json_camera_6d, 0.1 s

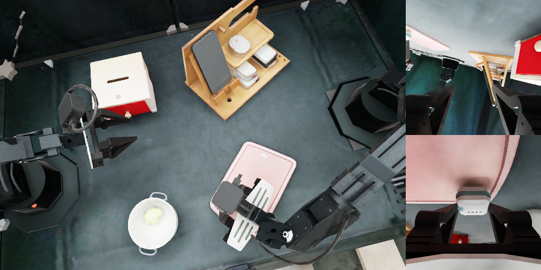R 59 163 604, -48 -6 88, -53 82 -24, 42. L -175 -14 587, 88 -20 43, -42 -75 51, 55. Camera 665, -5 -32 -95
{"right": {"position": [0.059, 0.163, 0.604], "rotation": [0.701, 0.575, 0.421, -0.527, 0.816, -0.237], "gripper": 0.042}, "left": {"position": [-0.175, -0.014, 0.587], "rotation": [-0.223, 0.628, 0.746, -0.421, -0.752, 0.508], "gripper": 0.055}}

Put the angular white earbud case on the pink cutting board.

{"right": {"position": [0.059, 0.164, 0.598], "rotation": [0.693, 0.578, 0.431, -0.525, 0.814, -0.248], "gripper": 0.032}, "left": {"position": [-0.175, -0.013, 0.587], "rotation": [-0.223, 0.628, 0.745, -0.421, -0.752, 0.507], "gripper": 0.055}}
